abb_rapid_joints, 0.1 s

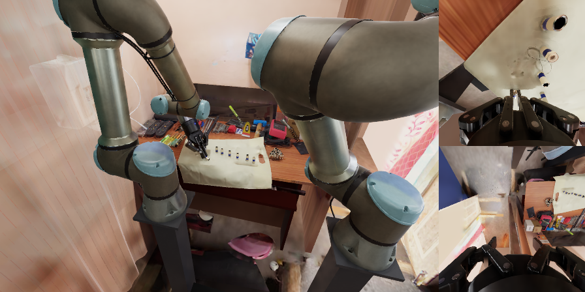R joints 45 -126 110 -95 -71 -40, 374 -376 432, 46 0 -89, 2 100 1, 88. L joints 82 -82 140 -135 -121 112, 306 263 26, -26 -48 -83, 90 -44 -3, 10. Camera -434 2 600, 80 20 -56, 24 -97 -1
T_ROB_R: MoveAbsJ [45.0,-125.9,109.8,-94.6,-71.3,-39.8], vmax, fine, tool0;
T_ROB_R: g_MoveTo 87.6;
T_ROB_L: MoveAbsJ [82.0,-81.9,139.8,-134.7,-121.1,112.0], vmax, fine, tool0;
T_ROB_L: g_MoveTo 10.4;

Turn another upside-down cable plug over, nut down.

T_ROB_L: MoveAbsJ [84.1,-79.9,138.9,-133.1,-123.8,115.7], vmax, fine, tool0;
T_ROB_L: g_MoveTo 0.3;
